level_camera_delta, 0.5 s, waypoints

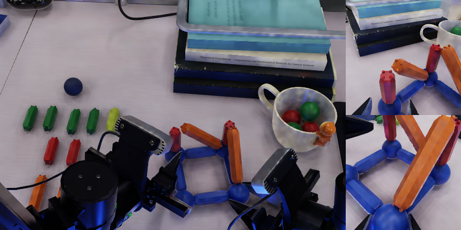R 104 590 330, -72 37 58, 63 0 78, 34. L -11 543 376, 54 24 81, 83 1 -56, 35. Camera 609, 0 77 64, 100 0 0

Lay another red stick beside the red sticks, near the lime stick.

R501500500499500500466 L512508524499501500496
